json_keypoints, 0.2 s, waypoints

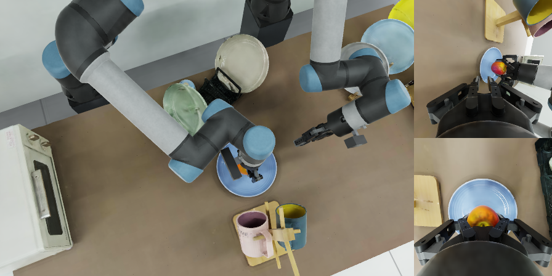R 545 60 49, 0 0 -100, -100 -5 0, 62. L 549 236 122, -2 -69 -73, -1 -73 69, 22. Camera 687 -132 1078, -25 10 -96, 36 93 0
{"right": {"points": [544.8, 59.2, 168.6, 585.5, 61.5, 48.5, 503.6, 57.5, 48.7]}, "left": {"points": [551.6, 318.2, 208.6, 549.0, 220.3, 136.1, 549.3, 251.0, 107.0]}}

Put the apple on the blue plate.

{"right": {"points": [544.7, 58.1, 163.9, 565.5, 59.6, 43.9, 523.0, 57.6, 44.0]}, "left": {"points": [551.6, 318.2, 208.7, 549.1, 220.2, 136.3, 549.4, 251.0, 107.1]}}
